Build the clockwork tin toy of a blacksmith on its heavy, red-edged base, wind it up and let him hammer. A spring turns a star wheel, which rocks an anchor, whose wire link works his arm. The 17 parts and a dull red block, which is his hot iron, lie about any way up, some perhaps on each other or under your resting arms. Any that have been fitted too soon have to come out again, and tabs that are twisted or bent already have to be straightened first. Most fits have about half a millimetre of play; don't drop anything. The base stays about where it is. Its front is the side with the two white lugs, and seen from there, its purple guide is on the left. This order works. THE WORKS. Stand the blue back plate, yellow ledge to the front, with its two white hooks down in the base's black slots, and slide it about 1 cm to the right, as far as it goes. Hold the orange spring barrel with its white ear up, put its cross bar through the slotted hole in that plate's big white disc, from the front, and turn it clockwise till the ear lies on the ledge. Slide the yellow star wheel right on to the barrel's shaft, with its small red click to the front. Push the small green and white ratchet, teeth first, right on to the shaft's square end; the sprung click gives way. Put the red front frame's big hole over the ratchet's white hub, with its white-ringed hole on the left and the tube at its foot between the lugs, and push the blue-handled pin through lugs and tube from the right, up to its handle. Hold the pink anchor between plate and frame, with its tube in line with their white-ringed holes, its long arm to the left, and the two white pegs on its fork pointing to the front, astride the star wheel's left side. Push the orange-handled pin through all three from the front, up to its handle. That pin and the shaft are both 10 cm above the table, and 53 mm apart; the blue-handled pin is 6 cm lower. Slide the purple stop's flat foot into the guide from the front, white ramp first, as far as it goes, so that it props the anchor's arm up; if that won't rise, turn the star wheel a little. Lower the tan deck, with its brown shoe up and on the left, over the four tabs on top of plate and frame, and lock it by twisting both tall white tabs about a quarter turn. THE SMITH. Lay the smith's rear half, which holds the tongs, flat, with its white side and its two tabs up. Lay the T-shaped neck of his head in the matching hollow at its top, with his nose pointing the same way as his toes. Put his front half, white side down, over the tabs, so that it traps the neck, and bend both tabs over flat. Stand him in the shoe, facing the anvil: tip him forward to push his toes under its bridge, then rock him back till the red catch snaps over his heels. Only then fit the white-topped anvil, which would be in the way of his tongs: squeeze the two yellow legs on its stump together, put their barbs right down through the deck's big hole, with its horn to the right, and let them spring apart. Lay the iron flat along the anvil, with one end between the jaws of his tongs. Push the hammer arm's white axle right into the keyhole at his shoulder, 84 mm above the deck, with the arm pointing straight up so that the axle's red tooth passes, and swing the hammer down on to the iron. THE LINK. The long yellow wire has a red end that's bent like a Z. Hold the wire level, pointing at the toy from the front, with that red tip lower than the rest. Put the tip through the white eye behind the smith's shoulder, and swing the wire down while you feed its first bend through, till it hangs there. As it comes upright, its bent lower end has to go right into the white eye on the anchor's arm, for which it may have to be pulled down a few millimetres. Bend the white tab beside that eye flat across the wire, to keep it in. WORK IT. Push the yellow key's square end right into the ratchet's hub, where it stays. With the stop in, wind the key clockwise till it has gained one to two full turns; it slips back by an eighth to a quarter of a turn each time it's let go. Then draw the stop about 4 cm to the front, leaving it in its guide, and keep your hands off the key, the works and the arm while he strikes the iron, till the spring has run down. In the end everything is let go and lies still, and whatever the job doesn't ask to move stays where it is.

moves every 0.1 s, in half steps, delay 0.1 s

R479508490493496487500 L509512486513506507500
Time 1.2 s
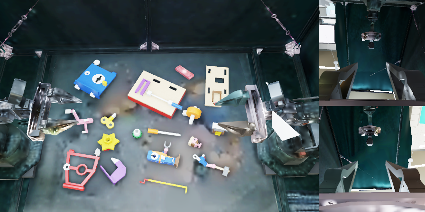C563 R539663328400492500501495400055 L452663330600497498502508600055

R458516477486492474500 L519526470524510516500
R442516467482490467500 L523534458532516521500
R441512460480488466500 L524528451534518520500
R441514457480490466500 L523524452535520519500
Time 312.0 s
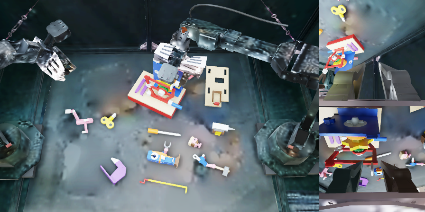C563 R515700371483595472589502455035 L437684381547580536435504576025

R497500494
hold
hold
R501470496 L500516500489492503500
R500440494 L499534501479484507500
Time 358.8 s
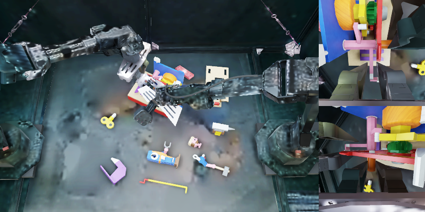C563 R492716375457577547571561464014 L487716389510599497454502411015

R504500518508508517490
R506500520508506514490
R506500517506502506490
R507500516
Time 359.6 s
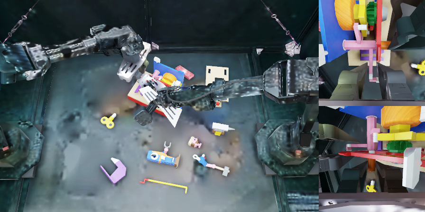C563 R492716376453573549566567464014 L487716389510599497454502411015

R507502516
R506500514
R507502516
R507502516
R507502516
R507502516
R506500514
R506500514
R507502516
R506500514
R506500514
R507502516
R507502516
R506500514
R506500514
R506500514
R506500514
R506500514
R506500514
R506500514
R506500514
R506500514506504509490
R504500513513504518490
R506500514507502507490
R507500513500500494490
R508500514492502483490
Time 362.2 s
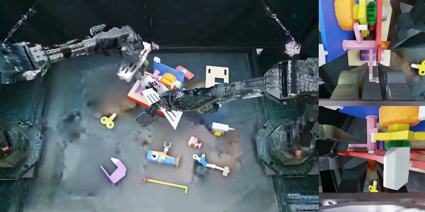C563 R491716376448568552561572467014 L487716389510599497454502411015

R506498517486506477490
R504500518486508480490
R506500520489508486490
R506498520499508501490
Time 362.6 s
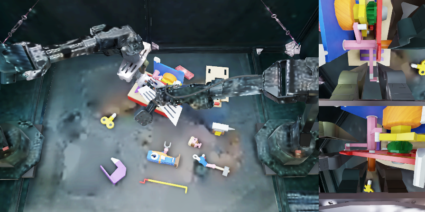C563 R492716375457577547571561465014 L487716389510599497454502411015

R505500523507508516490
R506500520508506514490
R508500520506504506490
R508500520
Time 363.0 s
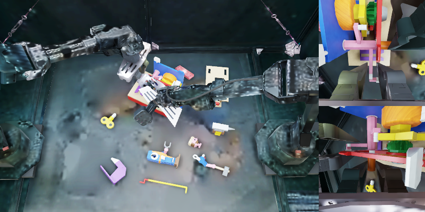C563 R491716376453573549566566465014 L487716389510599497454502411015

R508500517
R508500517
R510500518
R510502518
R508500520
R508500520
R508500520
R508500520
R508500520
R508500520
R508500520
R508500520
R508500520
R508500520
R508500520
R508500520
R508500520
R508500520
R508500520
R508500520
R508500520
R508500520
R506500514
R504500510500502500490
R501502504
R500500500
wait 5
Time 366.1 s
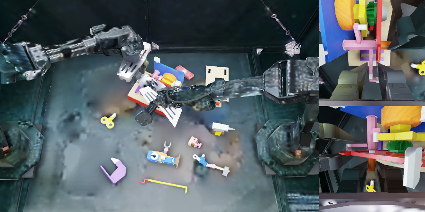C563 R492716376453573549566566465014 L487716389510599497454502411015

hold
R500500500500500500514
R500498500500500500511
R500498500500500500508
R492502480
R489506474499494501500
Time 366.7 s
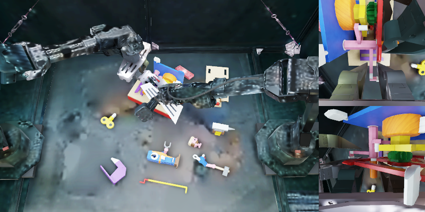C563 R493715379455572552565567464024 L487716389510599497454502411015

R489504477
R492502480
R494504486
R496502490
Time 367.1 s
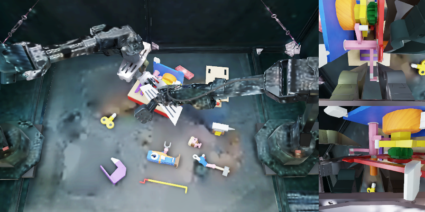C563 R492715377453572551565567465024 L487716389510599497454502411015

R500504497
hold
hold
R503504500
R503504500
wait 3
L497470503
L494440503
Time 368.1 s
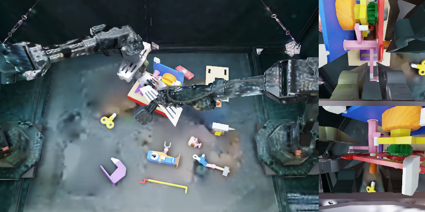C563 R492715377453572550565567465024 L486716389510599497454502411015

L497442503
R514478483 L490438504507512493500
R527456465 L482438507510526490500
R509456455501492490500 L472440508514534489500
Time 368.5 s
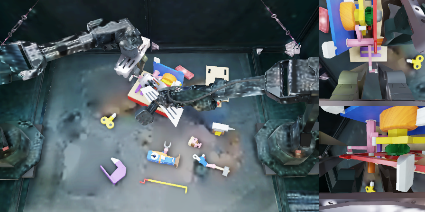C563 R494715375454573551566566465024 L485708389511599498449503414015

R485472453502482479500 L463452508513538490500
R464494457502478473500 L462460507514538492500
R452508460499476470500 L460464505516538490500
R449518457497472472500 L462468504516538490500
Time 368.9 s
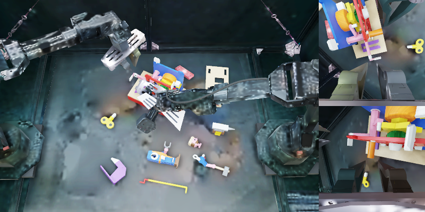C563 R492712368459578547578556474024 L480699390517599502430513430015

R451518453495472472500 L462468504517538492500
R452516449495470475500 L460474503517538494500
R454516444493468476500 L460474500518538493500
R458518443492466477500 L458476500520538494500
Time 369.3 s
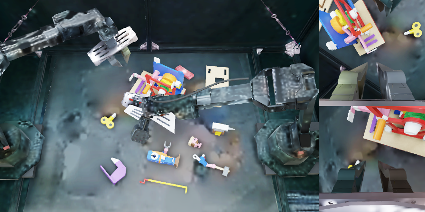C563 R485717360468587538591539488024 L474693389523597507416524451015

R459518442490466479500 L458478500520536494500
R461516437489464480500 L458482500520536497500
R462514436489464480500 L459484498520538497500
R465512436489464483500 L459486498521538499500
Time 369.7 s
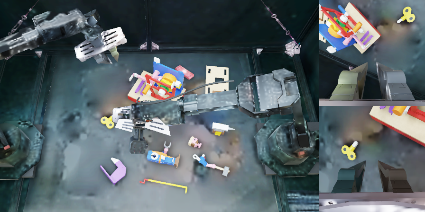C563 R480722350474593527597524507024 L467689388529595512408531476015

R469512435487462484500 L460486500523536497500
R471510433486462486500 L460490497521536499500
R472510432485462487500 L460494497523536500500
R474508430485460490500 L459496495524534502500
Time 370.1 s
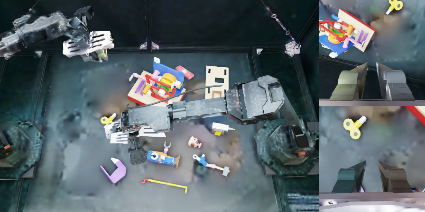C563 R476726339481597514595514528024 L460685387534592517406534503015

R475506432485460490500 L459496495524534502500
R478504432484460493500 L460500494524534502500
R481502432484460493500 L460502497525534503500
R482502431483460494500 L462506495525534503500
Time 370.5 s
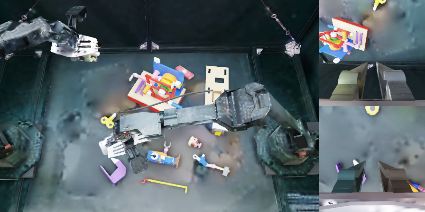C563 R473729328487599501586511549024 L453683385539589523410532530015

R484500432482460496500 L463506494524534504500
R488494453487474498500 L476510498516520504500
R489488477493488501500 L476512498516520504500
R492484491497494503500 L473512496521526507500
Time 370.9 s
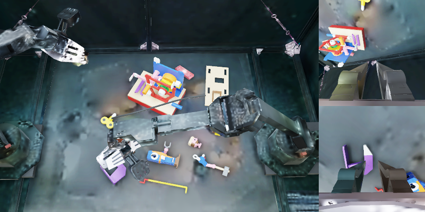C563 R472732319492599491576512564024 L447682383543586528417525550015

R492484497 L479510498516518504500
R492484497 L482512498514516506500
R492486497 L480514500516518507500
R496488499 L480514500516520507500
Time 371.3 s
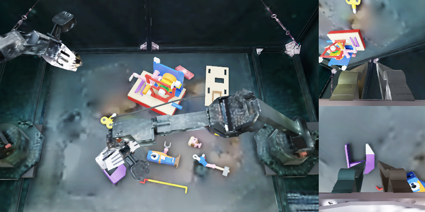C563 R471731318492599490575512565024 L443682382545583532424517562015

R497492500 L489514503510512504500
R497496500 L490516501507510504500
R499496501 L492516500508512506500
L487516501511512506500
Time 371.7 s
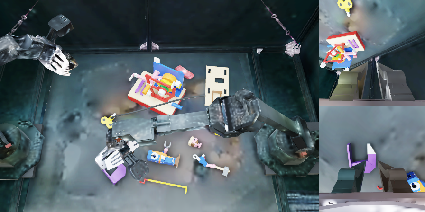C563 R470730318491599490574513565024 L440682381547581535430510570015

L486516500510512504500
L489516500508512506500
L494516503504506504500
L501516504
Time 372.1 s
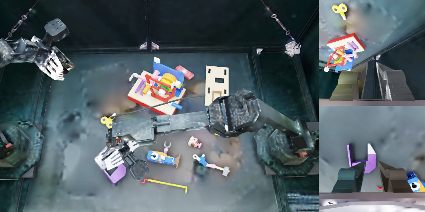C563 R470730318491599490574513566024 L437682380548580537435504576015

L503514506
L504514504
L504514504
L504512504
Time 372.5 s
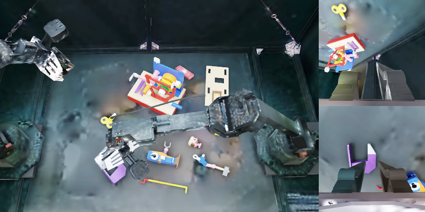C563 R470730318491599490574513566024 L437683380548579537435503576015

L503508503
L500506503
L500502503
hold
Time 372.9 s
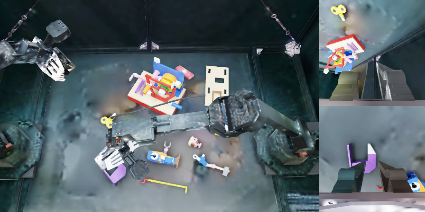C563 R470730318491599490574513566024 L437684380547580537435503576015

hold
R501500499500502500515
R500498500500502500515
R500498500500500500509
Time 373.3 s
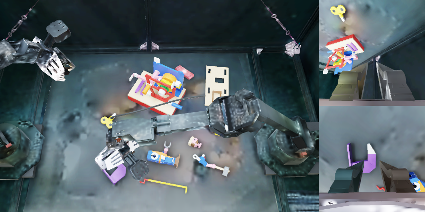C563 R470730318491599490574513566034 L437684381547580537435503576015

hold
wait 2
R497512497
R497524497
R496534496
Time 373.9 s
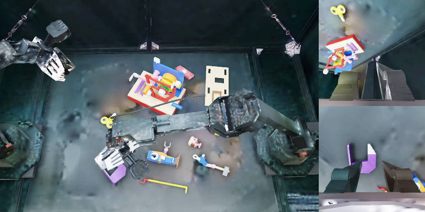C563 R470730318491599490574514566039 L437684381547580537435503576015

R500538497
R503542497501502496500
R504544496
R506546497501500493500
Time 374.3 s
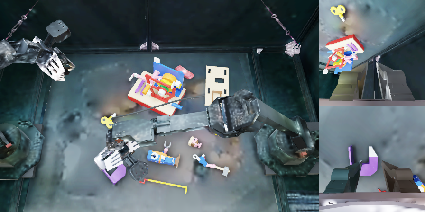C563 R469732318489599490575515565039 L437684381547580537435503576015

R504546496500500494500
R503544494
R503540494
R507534496
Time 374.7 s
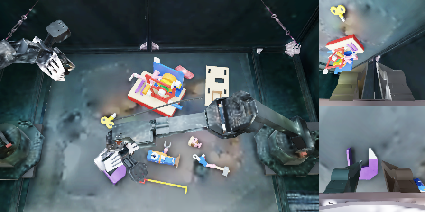C563 R469735318489599490575515565039 L437684381547580537435503576015

R509532494500498494500
R509528494
R507526496
R506524494
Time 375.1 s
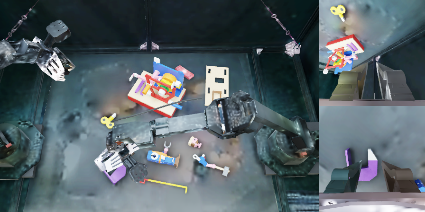C563 R469736318489599490575515565039 L437684381547580537435503576015

R506524494
R504520496
R503512497
R501508499
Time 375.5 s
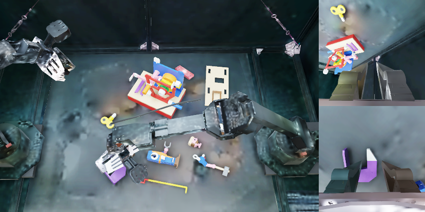C563 R469738318490599490575514565039 L437684381547580537435503576015

hold
hold
hold
hold
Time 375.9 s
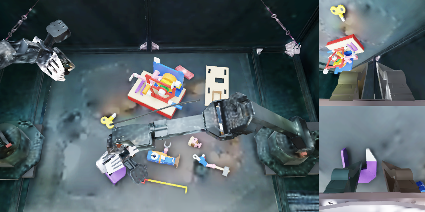C563 R470739317491599490575513565039 L437684381547580537435503576015

R500498500500500500461
R500498500500500500461
R500498500500500500475
R499498501500500500482
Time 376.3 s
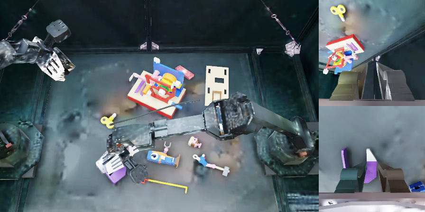C563 R470739317491599490575513565018 L437684381547580537435503576015

R500498500500500500482
R499498499500500500482
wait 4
R499472501 L531474495506512492507
R500444500 L564450491513522482507
R510426504499510499490 L588432487519530476500
